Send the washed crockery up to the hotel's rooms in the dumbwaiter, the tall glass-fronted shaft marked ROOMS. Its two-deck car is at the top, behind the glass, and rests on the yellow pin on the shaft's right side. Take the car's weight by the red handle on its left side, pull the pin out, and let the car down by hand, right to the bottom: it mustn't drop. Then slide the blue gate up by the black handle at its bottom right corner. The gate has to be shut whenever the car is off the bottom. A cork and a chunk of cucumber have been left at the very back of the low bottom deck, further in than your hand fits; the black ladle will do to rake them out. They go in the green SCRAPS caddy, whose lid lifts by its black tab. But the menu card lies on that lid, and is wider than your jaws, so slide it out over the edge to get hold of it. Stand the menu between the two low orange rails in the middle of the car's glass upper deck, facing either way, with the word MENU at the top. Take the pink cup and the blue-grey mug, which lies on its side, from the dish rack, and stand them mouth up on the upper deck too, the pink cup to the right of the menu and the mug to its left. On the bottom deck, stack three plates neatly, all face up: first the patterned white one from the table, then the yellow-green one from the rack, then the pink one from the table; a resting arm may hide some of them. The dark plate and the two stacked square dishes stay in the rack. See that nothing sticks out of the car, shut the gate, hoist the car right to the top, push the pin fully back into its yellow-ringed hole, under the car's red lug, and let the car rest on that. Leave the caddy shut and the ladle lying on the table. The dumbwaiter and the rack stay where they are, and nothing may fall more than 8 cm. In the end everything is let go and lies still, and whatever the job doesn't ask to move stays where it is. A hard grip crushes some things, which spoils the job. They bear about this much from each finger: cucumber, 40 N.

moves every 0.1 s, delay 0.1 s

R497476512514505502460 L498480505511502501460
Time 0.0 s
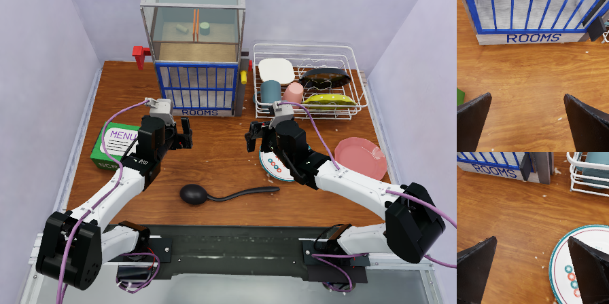C561 R535694378465537586594516531086 L471697380521538590597482485086

R493452524527510504460 L495459510522505501460
R485440530536513505462 L485437513533505502466
R479436531540514505488 L478416514543505503492
R479444529538514503492 L473412512545504504495
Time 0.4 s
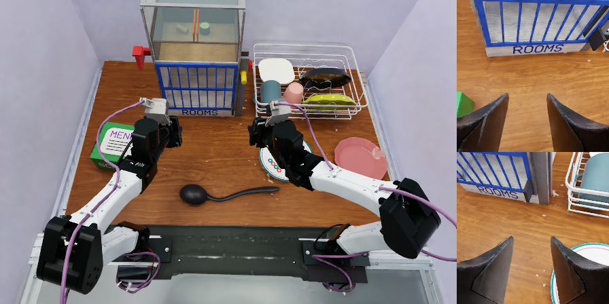C561 R531687383469521593595510530041 L466692382520526594598486483043

R480447527535513503500 L471417509543503506500
R484451524529511504500 L475437507534502506500
R485453521525509505500 L479452506526502506500
R492456513519507506500 L492467503518503504500
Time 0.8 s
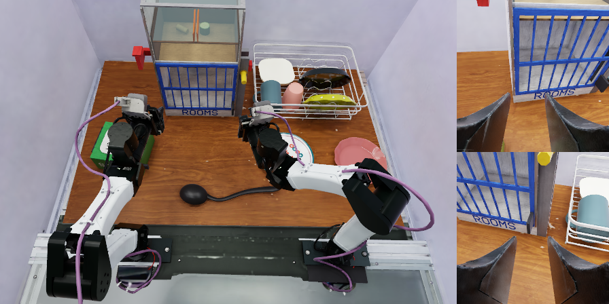C561 R523683390476496597597498524037 L453672387516491598599496484040

R496463508513505506500 L500479501511504503500
R499469503509503506500 L506486499508504502500
R499473503507502505500 L506489499506504502500
R498476502506502505500 L505492499505503502500
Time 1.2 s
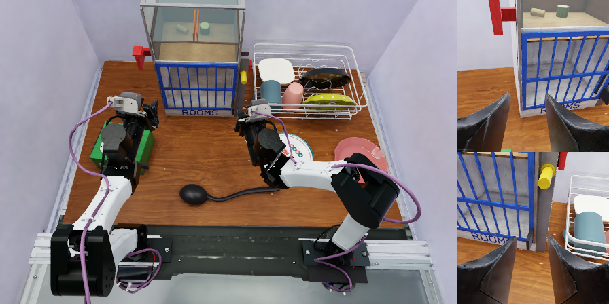C561 R522679392478489597598497521037 L452669387517484597598498482040

R498478502505502505500 L504494499503503502500
R498481502504501504500 L503495499503502502500
R499489501503501503500 L502497500
R500497500 L501498500
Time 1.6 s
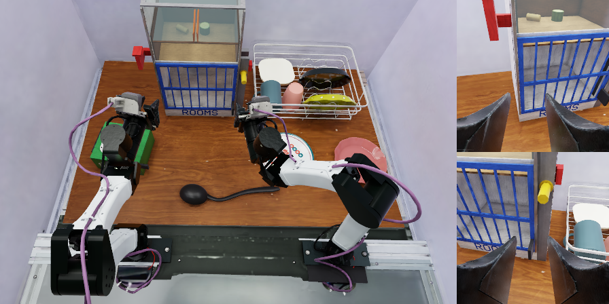C561 R522674393481484597598500520037 L453667387520482596598500480040

hold
R499502499
R499503500
R499503500
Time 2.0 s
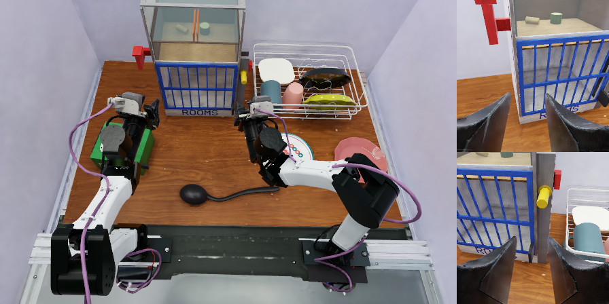C561 R522673392481483597598501519037 L453667387520481596598501479040

R499503500
R499503500
R499503500
R500503500
R500503500
R500502500
R500502500
R500502500
R500502500
R500502500
R500502500
R500502500
R502510506494504497514 L493512504489495500500
R505518511488508495514 L487522507479490500500
R504513519487510495510 L483511513476487501500
R503505524487512498500 L481488516479486502500
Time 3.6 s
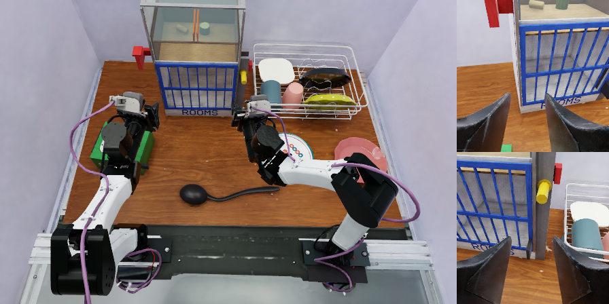C561 R521676394484490598599498516050 L451673389515496599599498485040

R502499527490511500500 L484472519483487502500
R503498529491510501500 L487471519484488502500
R507500530493509501500 L491475522486490502500
R508501531494507501500 L493477524488492502500
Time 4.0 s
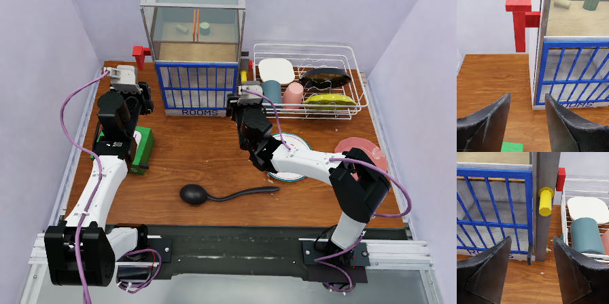C561 R519673402491497600600499508050 L446662396503508600600498497040

R507502529496505501500 L495482527492494502500
R506501528498504501500 L498484529495496502500
R505500526499502502500 L500488529
R504499526 L502489530
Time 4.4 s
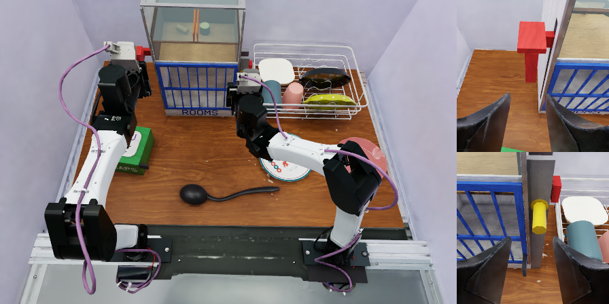C561 R520674410497500600600498503050 L444660406497518598600500503040

R504496523500501503500 L503487525
R503494520501501503500 L503484521503500500500
R502494513501501503500 L503481513504501500500
R502495508 L502478508505500500500
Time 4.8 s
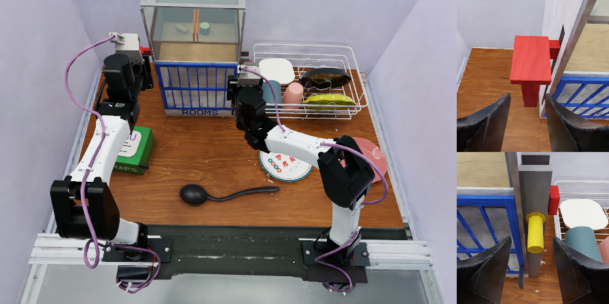C561 R521675416498500600600498502050 L444663412497521598600500503040

R502496505 L502479503505500500500
R503495505 L502480502505500500500
R503495505 L502480502505501500500
R503495505 L502480502505501500500
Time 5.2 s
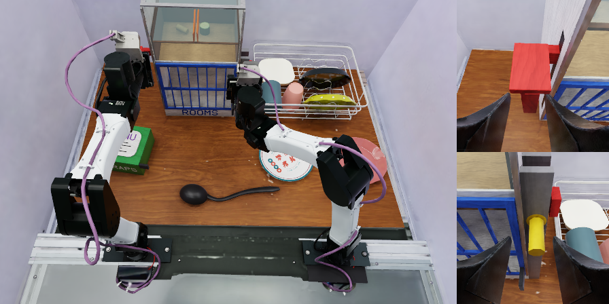C561 R521675416498500600600498502050 L444662413497520598600500503040

R503496504 L502482502504500500500
R502498502 L502487501503500500500
L502494501
L502499500
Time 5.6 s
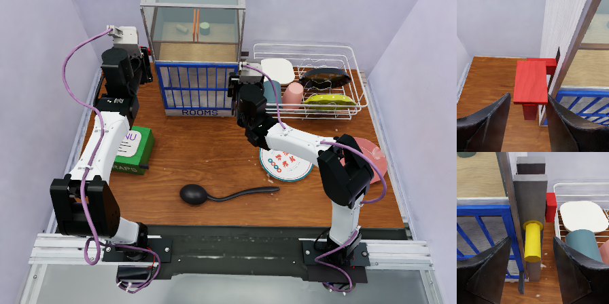C561 R522674417499499600600500501050 L444657413497517599600500503040

L502500500
L502500500
hold
hold
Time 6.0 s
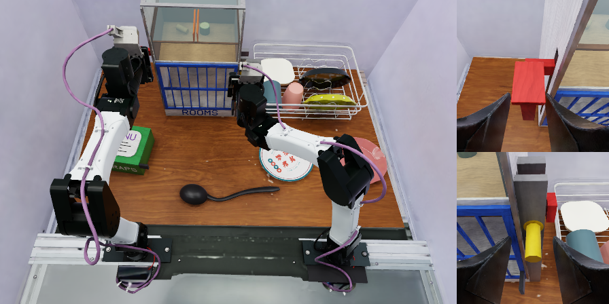C561 R522674417498499600600500502050 L444657413497516599600500503040

hold
hold
R500500500500500500460 L500502499500500500494
R501500500500500500460 L500504499500500500494
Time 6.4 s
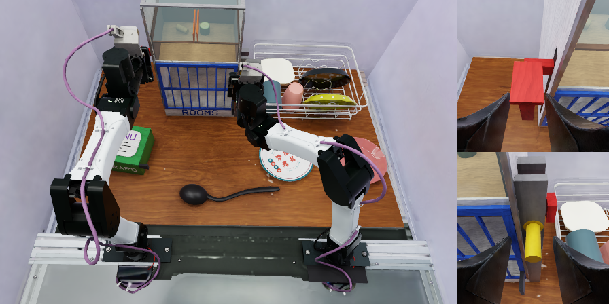C561 R522674417498499600600500502039 L444657413497516599600500503039

R501500500500500500462 L501504499
R499500500500499500485 L500503499
R499499500500499500485 L500504499
R499499500500499500485 L500504499
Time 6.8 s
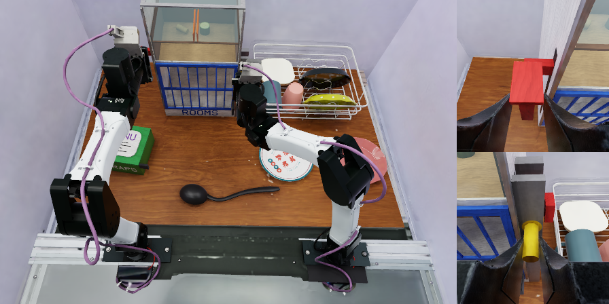C561 R522674417499499600600500501016 L444657413497516599600500503035

L500504499
L500504499
L500504499
L500504499
L500502499
hold
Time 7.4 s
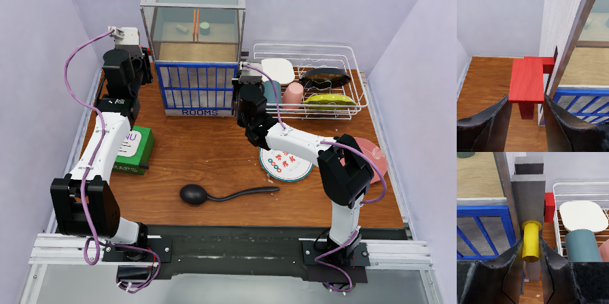C561 R522674417499499600600500501016 L444658413497517599600500503035

hold
hold
L500499499500500500465
L500499499500500500465
L500499499500500500479
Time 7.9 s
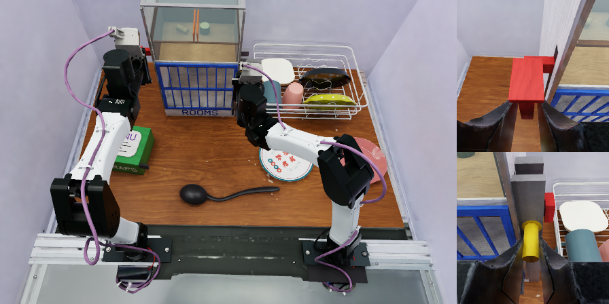C561 R522674417499499600600500501016 L445658413497517599600500503017

L499499499500500500489
L499499499500500500489
L499499499500500500489
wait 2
L499496499
L499493499
L499486499
L499481499
L499479499
L499475499
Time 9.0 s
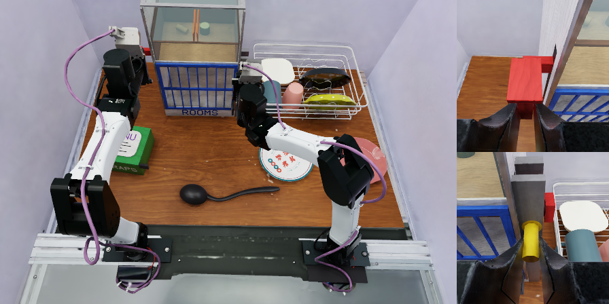C561 R522674417499499600600500501016 L445658413497518598600500503012

L499471499
L499468499503500500490
L499465499504500500490
L499464499505500500490
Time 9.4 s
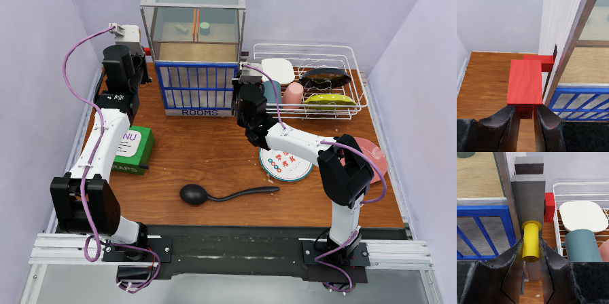C561 R522674417499499600600500501016 L445658413498522597600500502012

L499461499506499500490
L499458499508499500490
L499458499508500500490
L499458499509500500490
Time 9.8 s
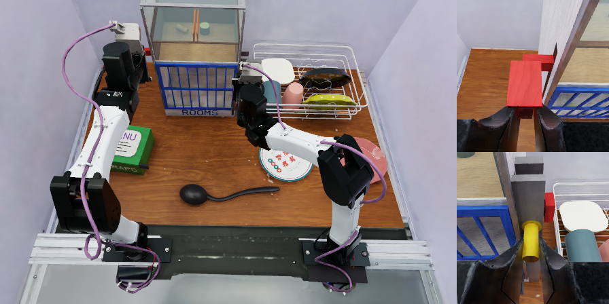C561 R522674418499499600600500501016 L445658413498525597600500502012

L499458499510500500490
L499458499510500500490
L499458499510500500490
L499458499510500500490
L499458499510499500490
L499458499510499500490
L499458499510500500490
R499500497 L499457499510500500490
R499500495 L499456499510500500490
R499500488 L499452500510500500490
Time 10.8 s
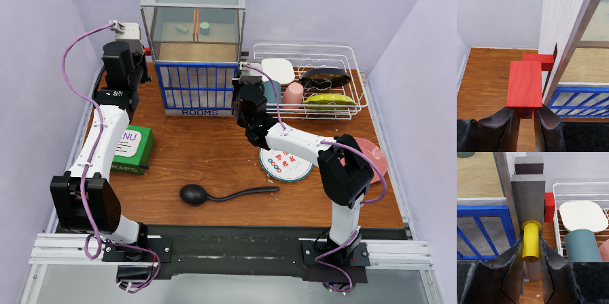C561 R522674418499499600600500501016 L445658413498525597600500502012

R500500482 L499450501510500500490
R500500476 L499447501511499500490
R502501472 L499444502512499500490
R502501474 L499444502512500500490
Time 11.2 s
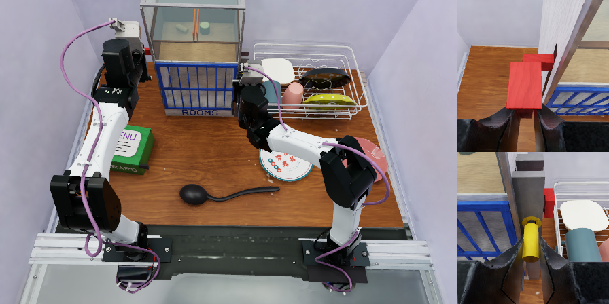C561 R522674415497500600600500503016 L445657413498527596600500502012

R502500478 L499445502512500500490
R502500483 L499452502513500500490
R502501487 L499457502513500500490
R502501488 L499469502513500500490
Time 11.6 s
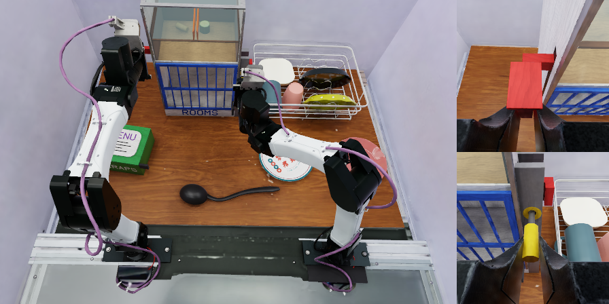C561 R522674412497500600600500503016 L445657413498528596600500502012

R502500489 L499481501513499500490
R502500489 L499493501513499500490
R502500489 L499499501513499500490
R501500490 L499510500510500500490
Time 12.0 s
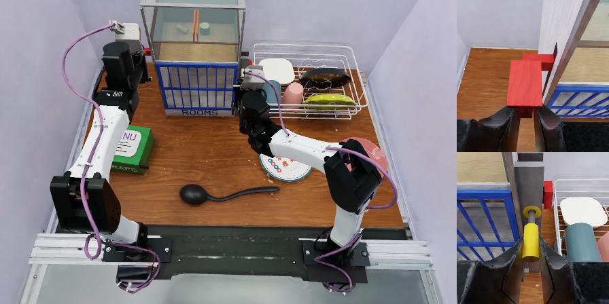C561 R522674411497499600600500503016 L445659413498522598600500502012

R500500492 L499522500506500500490
R500500496 L499530499503500500490
R502500501 L499525498504499500490
R502500503 L499523498504499500490
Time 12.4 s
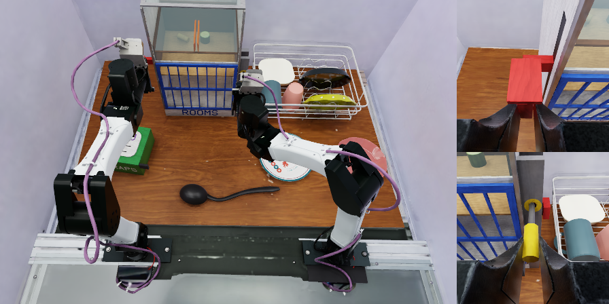C561 R522674408499499600600500501016 L445670413497520598600500503012

R502499503 L499524497504499500490
R502500503 L499524497504500500490
R502500503 L499525497504500500490
R502500503 L499526497503500500490
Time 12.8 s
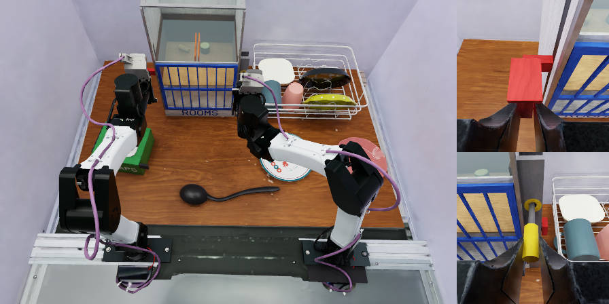C561 R522674408499499600600500501016 L445681412497519598600500503012

R501500502 L498528498
L498530498
L498533498
R500500504 L497535497
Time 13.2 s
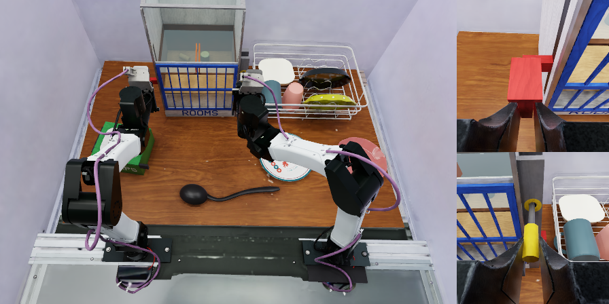C561 R522674408499499600600500501016 L445690412497518598600500503012

R500499506 L497536496
R499499512 L498536496
R499499517 L497535496
R498499517 L497527496
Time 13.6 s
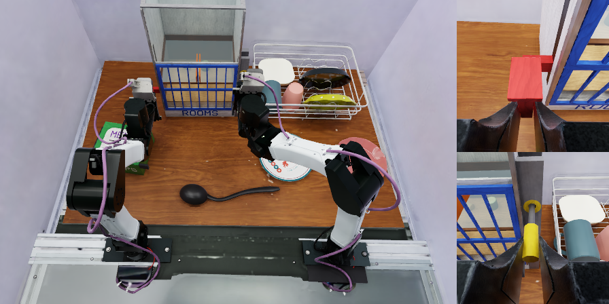C561 R523674409498499600600500502016 L445701412497517598600500503012

R498500518 L497524496
R497500516 L497521495
R497500515 L497520495
R498500514 L497520495
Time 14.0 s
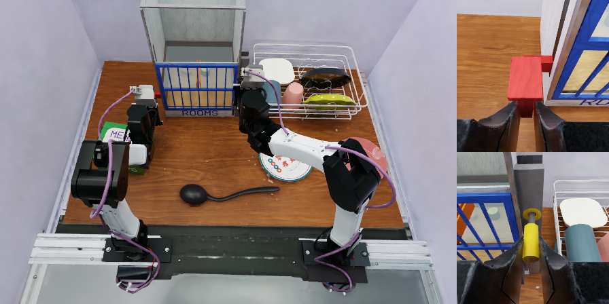C561 R522673413497499600600500503016 L445708412496516599600500504012

R498500512 L497518495
R498500510 L497517495
R498500510 L497520495
R498500511 L497523495497500500490
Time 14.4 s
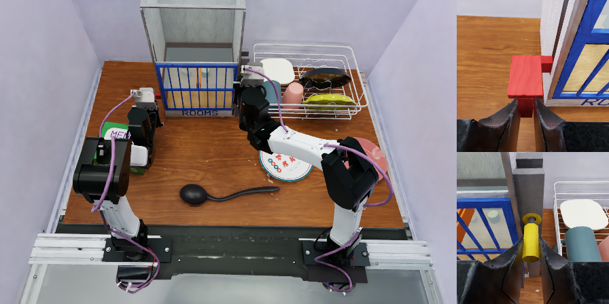C561 R522673415497499600600500503016 L445708412497513599600500503012

R498500512 L497526495496500500490
R498500511 L497527495495500500490
R498500509 L497527495494500500490
R498500507 L497527495493500500490
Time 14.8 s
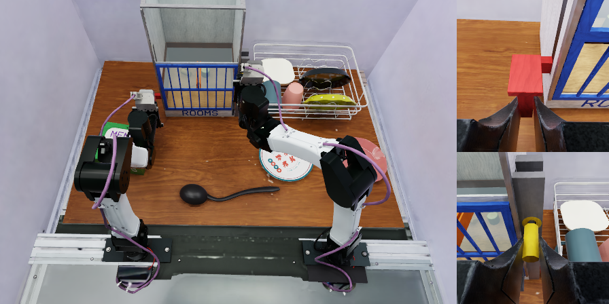C561 R522673416497499600600500503016 L445708412497510599600500503012

R498500506 L497527495493500500490
R498500506 L497527495493500500490
R498500505 L497527495492500500490
R499500503 L498526495492500500490
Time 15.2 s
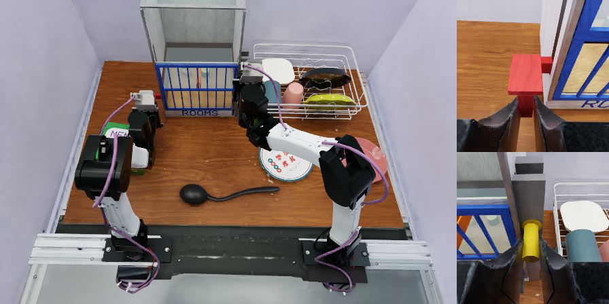C561 R522673418498499600600500502016 L445708412497508600600500503012

L499527495491500500490
L499527495491500500490
L499526495491500500490
L499526495491500500490
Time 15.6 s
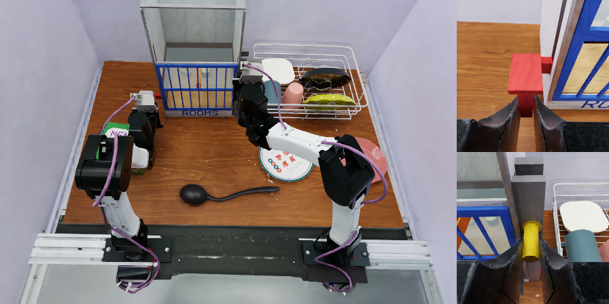C561 R522673418498499600600500502016 L445708412497508600600500503012

L499526495491500500490
R499500497500500500540 L499512497491500500537
R499500493500500500540 L499497499491500500537
R499500493500500500540 L499495499492501500532
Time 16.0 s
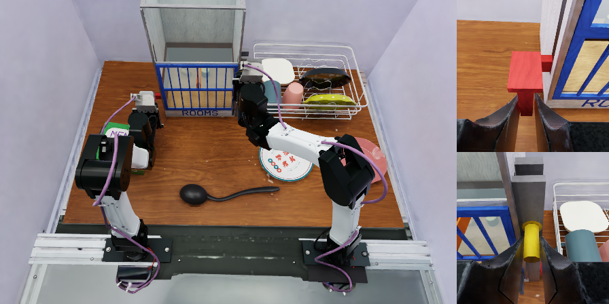C561 R522673418498499600600500502052 L445712411497514599600501503046

R500500493500500500509 L499483502
R500500494500500500505 L498481504
R500501494 L497480506503499500500
R500501494 L496479506504498500500
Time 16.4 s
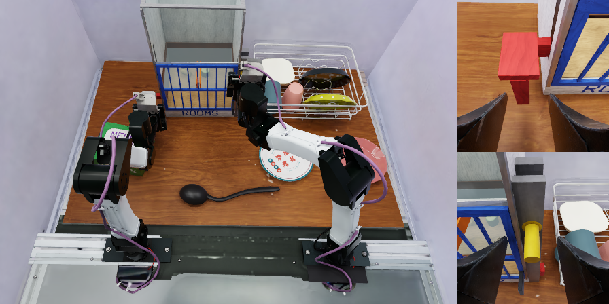C561 R522673418498499600600500502060 L446713410499520598600501501048

R500501494 L496478506504498500500
R500501494 L497480497502499500500
R501501495 L498482489499499500500
R504497486501502502500 L500482476495502500500
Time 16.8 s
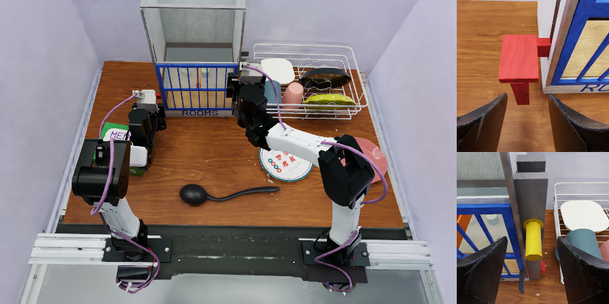C561 R522674417498500600600500502060 L446711409499522598600501501048

R507490479503503504500 L504488465490505500500
R503500466502502506500 L497495459484508501500
R497508458502501507500 L490502457480511501500
R492536468498501506500 L478508459475512501500
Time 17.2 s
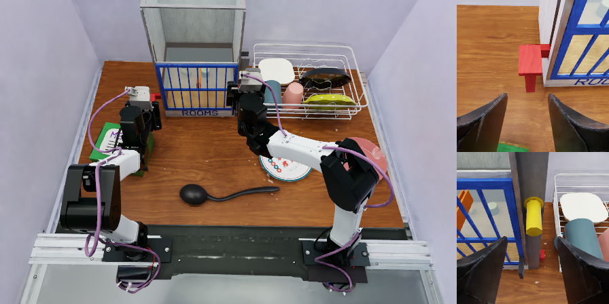C561 R521678408497501600600500503060 L442701399500528596600501500048

R489560481495502505500 L473508462473513501500
R489580493491502502500 L473501467473514501500
R487599498488501498500 L474498467474515501500
R492587511489501496500 L476499466474516500500
